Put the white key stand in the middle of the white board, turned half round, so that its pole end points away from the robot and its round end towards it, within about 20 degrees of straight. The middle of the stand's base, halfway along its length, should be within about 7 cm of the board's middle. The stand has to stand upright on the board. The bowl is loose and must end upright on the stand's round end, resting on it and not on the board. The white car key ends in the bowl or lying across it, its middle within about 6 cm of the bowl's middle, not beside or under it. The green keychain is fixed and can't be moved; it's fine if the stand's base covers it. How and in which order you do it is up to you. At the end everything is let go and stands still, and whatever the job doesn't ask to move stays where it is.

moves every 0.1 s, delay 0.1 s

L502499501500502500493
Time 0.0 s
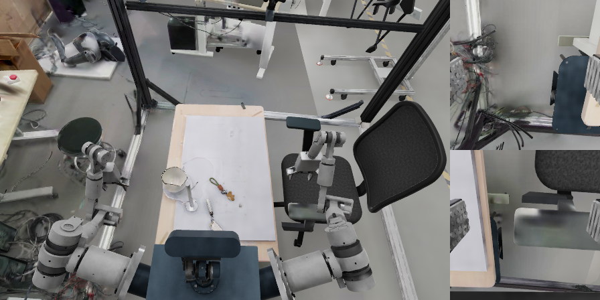C556 R598782396500600496600500502083e610752350 L384783378499600499600501501082e379761341

L505499502500503500493
L514496509503510499489
L524492514505518499494
L533487518507526498491
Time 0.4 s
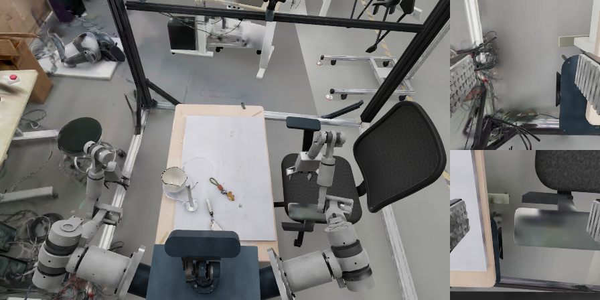C556 R598782396500600496600500502083e610752350 L388781382499600503599502486069e379759343

L541483522508533497494e498487515
L544482520508536496490e496486515
L544481517508537495494
L545480513508536493500
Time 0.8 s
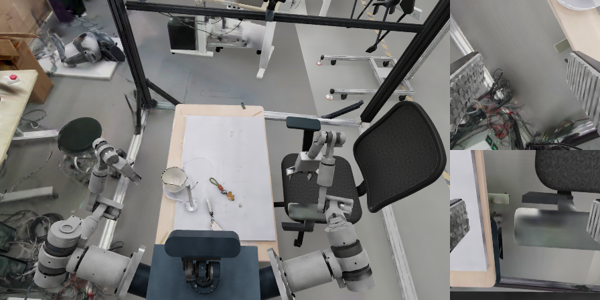C556 R598782396500600496600500502083e610752350 L407773390510599513577501436056e380754349

L545480509507536492500
L545481505505536491500
L545481501503536490500
L544480497502536490500
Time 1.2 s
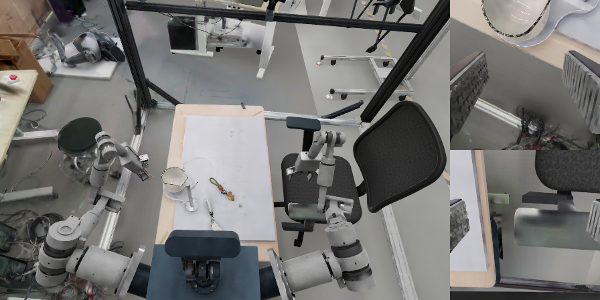C556 R598782396500600496600500502083e610752350 L426765393530595510529501404056e382749355

L544480494501536489500
L544484489499536489500
L544487485498536490500
L544492480496536490500
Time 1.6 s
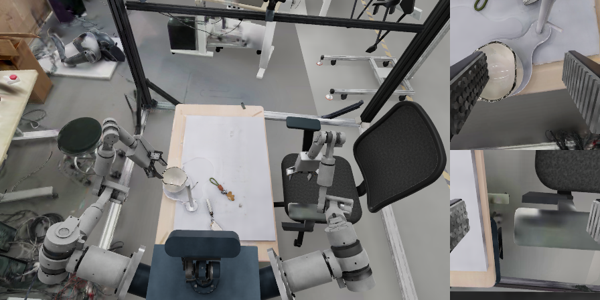C556 R598782396500600496600500502083e610752350 L447758387544588485466501406056e390742362

L543496477495536490500
L542498473493536491500
L540499471492535492500
L532499475494527495500
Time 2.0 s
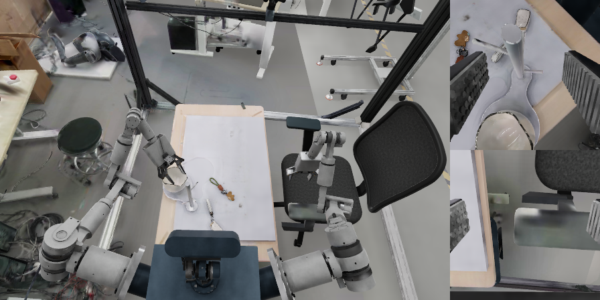C556 R598782396500600496600500502083e610752350 L462757377540581457425501433056e401737365

L526499478495520497500
L517499486496512497500
L509499493498505499500e501493503
L504499496e496496503
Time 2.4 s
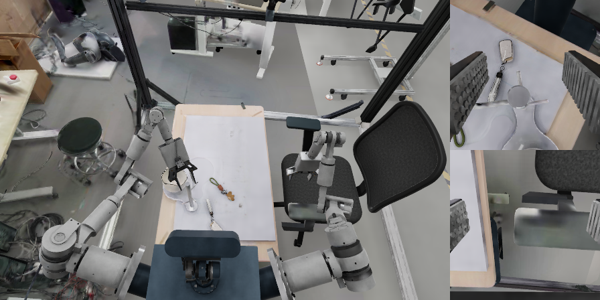C556 R598782396500600496600500502083e610752350 L469757371532577445413500450056e409733367

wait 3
L501500499
hold
L499502505
L497505510
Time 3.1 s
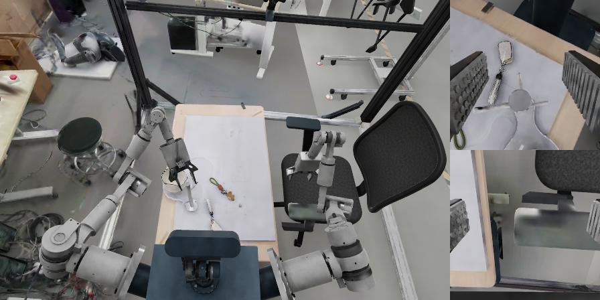C556 R598782396500600496600500502083e610752350 L468757372531577445413500451056e408732368

L496514511
L497523511
L499526505
L500526500
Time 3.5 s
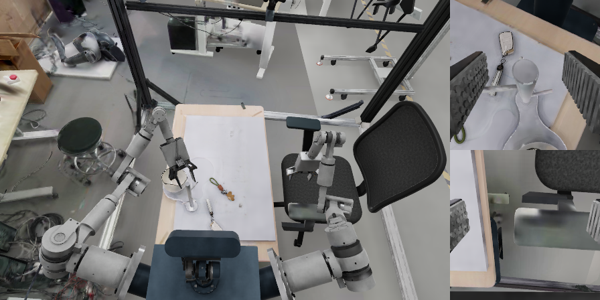C556 R598782396500600496600500502083e610752350 L467767376532578445413501450056e406733367

L500518499e493505498
L500509499e493500500
L499504499500500500460
L500501499500500500460
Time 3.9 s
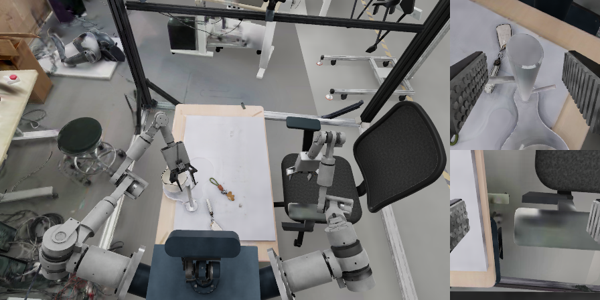C556 R598782396500600496600500502083e610752350 L467771376532578445413500450035e405734367

L500500500499500500460
L501500500499500500475
L501500499500500500482
L501500499500500500482
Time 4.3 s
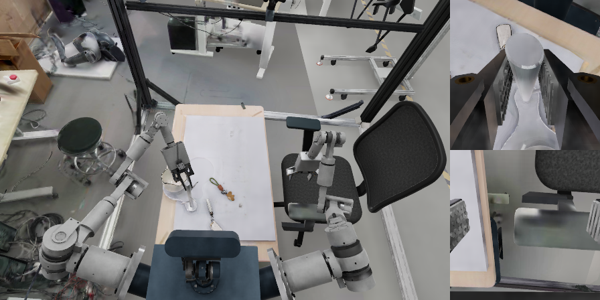C556 R598782396500600496600500502083e610752350 L467771376531577445413501451019e405734367

L501500500500500500482
L501497500
L501495499
L501487499
L501478500
L501475500
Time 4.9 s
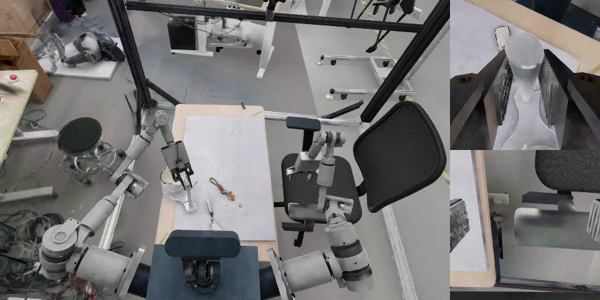C556 R598782396500600496600500502083e610752350 L467766376531577445413500451019e405732368

L501474500
L501483500
L502491500
L501496500e495495503
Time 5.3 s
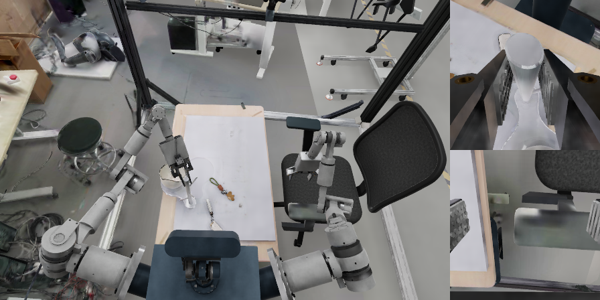C556 R598782396500600496600500502083e610752350 L467758376531577445413500451019e405728370

Le495497502
hold
hold
hold
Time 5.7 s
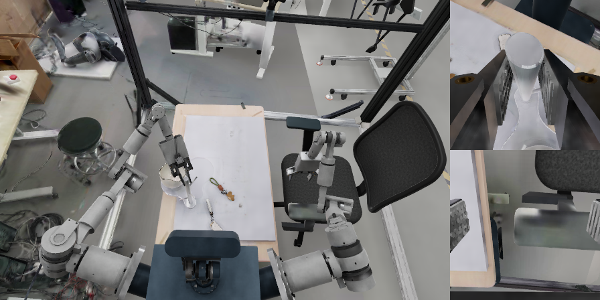C556 R598782396500600496600500502083e610752350 L467758376531577445413500451019e405728370

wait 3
L503500501499499500490
L505500501499498500490
L516498505500493500490
L528497508500489500490
L538497514501484499490
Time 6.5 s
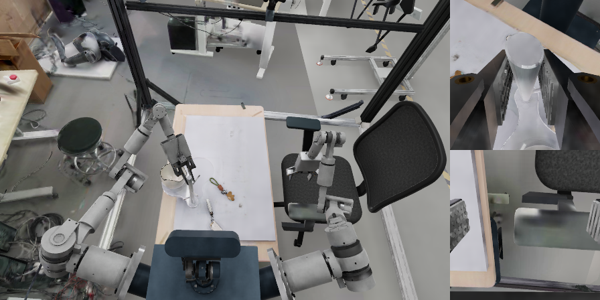C556 R598782396500600496600500502083e610752350 L476758379539577450421499438019e407728370

L545497518501480499490
L545498521500480500490
L544499524499479500490
L541500526500479500490
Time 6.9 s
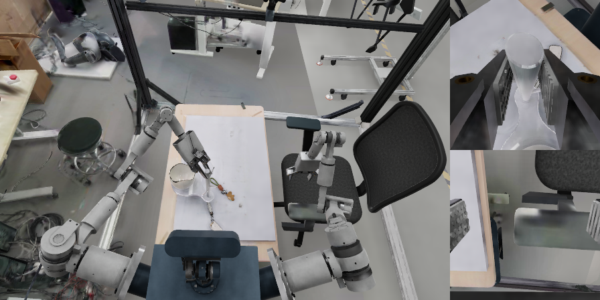C556 R598782396500600496600500502083e610752350 L494757388552577463442500419019e412727369

L538500527500479500490e506496500
L535500529500479500490e504495501
L531501531501479501490
L528501532501479500490
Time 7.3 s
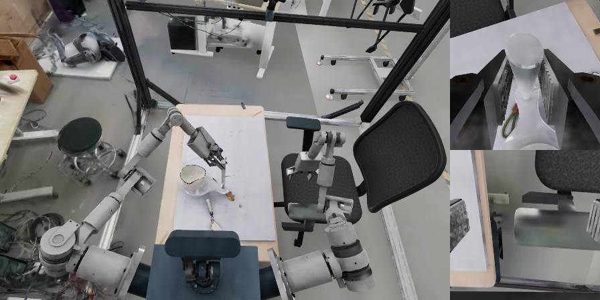C556 R598782396500600496600500502083e610752350 L509757402561578483473500404019e416726369

L526500533500480500490
L522500533500479500490
L520499533501479500490e505494501
L515500532500479500490e503492502
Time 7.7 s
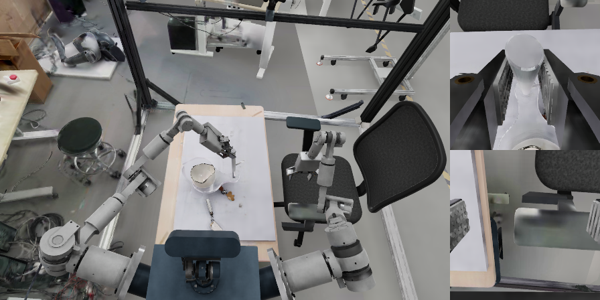C556 R598782396500600496600500502083e610752350 L521757418563577507511500401019e421725368

L510500533500479501490
L508501533501480501490
L507500532501479500490
L502500530500479500490
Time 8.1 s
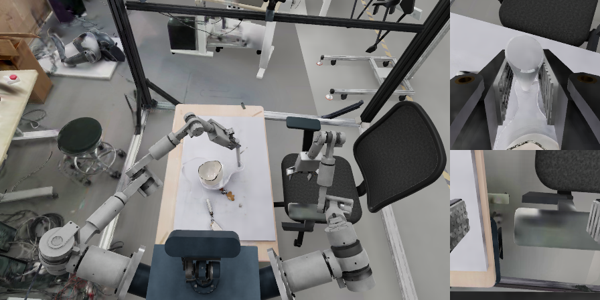C556 R598782396500600496600500502083e610752350 L524757432558577525540500408019e424722368

L499499528501479500490e504489502
L497499526501479500490e503488503
L492500526501479501490
L490500524501480501490
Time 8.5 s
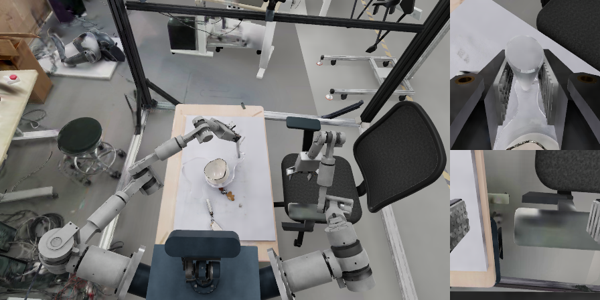C556 R598782396500600496600500502083e610752350 L522757444546577544568501427019e427719368

L489499520500479500490
L487499517500479500490
L485499515501479500490e509486500
L483499512501480501490e508486501
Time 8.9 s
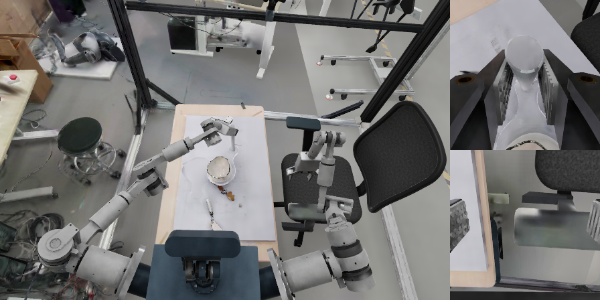C556 R598782396500600496600500502083e610752350 L516757451530577556589499454019e433716366

L480498511501480502490
L485501506501484501490
L489503502500487500490
L493509500500492500490e502496500
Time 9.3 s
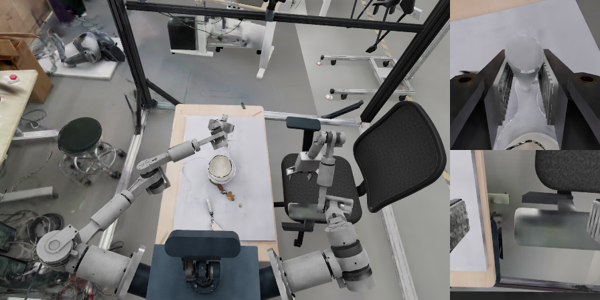C556 R598782396500600496600500502083e610752350 L508759454512577562598500480019e436713366

L498512500501497500490e497499502
L497515502
L498518501
L500519500
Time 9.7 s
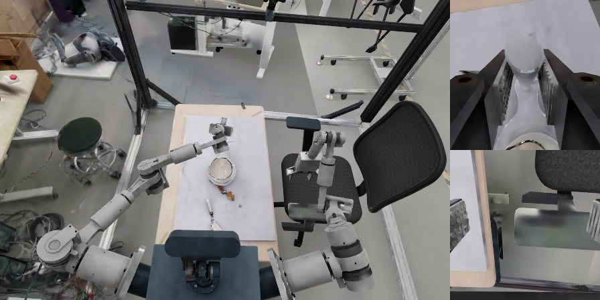C556 R598782396500600496600500502083e610752350 L508764455511577563598501482019e436713365

L500518500
L499515500e497499502
L499514499e496497503
L497509500
